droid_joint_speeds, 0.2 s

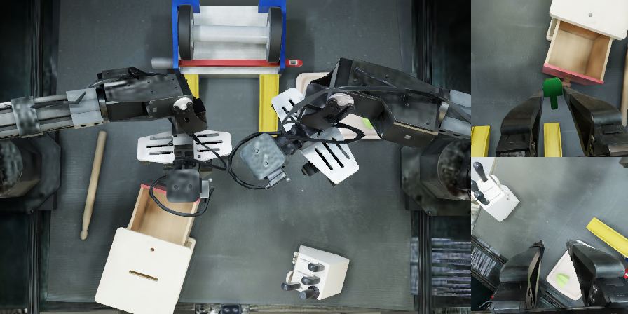R joints -17 -1 4 24 87 -48, 12 -112 232, -38 8 -92, 80 54 -28, 27. L joints 14 14 6 -33 82 105, -18 76 145, -56 2 -83, -7 99 7, 25. Camera -1 1 854, 3 -1 -100, 1 -100 1

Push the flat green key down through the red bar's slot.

[0.19, 0.02, -0.12, -0.33, -0.04, 0.32, 0.55, 0.23, 0.19, -0.15, -0.25, 0.14, 0.19, 0.78]
